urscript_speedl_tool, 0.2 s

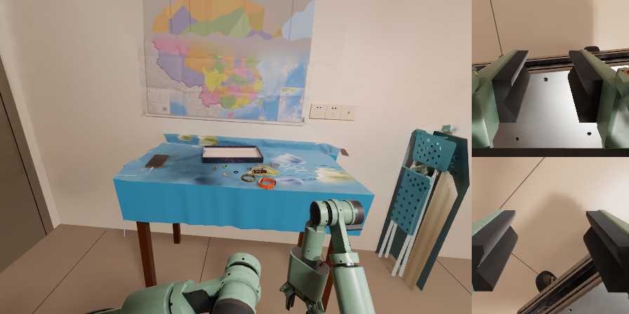R 199 626 431, 0 100 0, 67 0 -74, 47. L 23 627 271, 0 100 0, 99 0 -12, 28. Base. Head 0 21. Camera 429, 1 36 93, 100 -4 0

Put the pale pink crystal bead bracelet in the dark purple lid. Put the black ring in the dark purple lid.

speedl(in_tool([-0.005, 0.011, -0.052, -0.04, -0.01, 0.00]), a=5) # right
rq_move(99) # right
speedl(in_tool([0.001, -0.003, -0.062, 0.01, -0.01, -0.02]), a=5) # left
rq_move(159) # left
set_base([0.000, 0.000, 0.00])
set_head([0.00, 0.00])
